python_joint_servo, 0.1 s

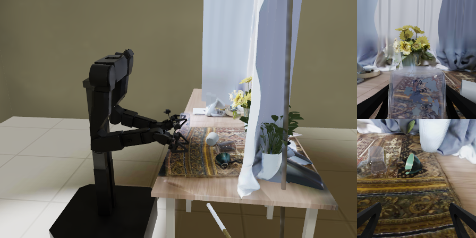R joints 4 6 0 -104 -4 0 33, 447 -227 104, 93 0 -38, 2 -100 3, 99. L joints -10 1 -7 87 3 16 35, 403 203 108, 92 17 37, 18 -98 1, 71. Camera 558 -1765 825, -9 93 -34, 100 10 0
right.servo_j([0.062, 0.101, -0.002, -1.817, -0.069, 0.002, 0.576])
right.gripper.move(0.099)
left.servo_j([-0.169, 0.013, -0.115, 1.518, 0.047, 0.287, 0.604])
left.gripper.move(0.071)

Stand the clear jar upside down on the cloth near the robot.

left.servo_j([-0.159, 0.000, -0.121, 1.470, 0.079, 0.295, 0.644])
left.gripper.move(0.055)
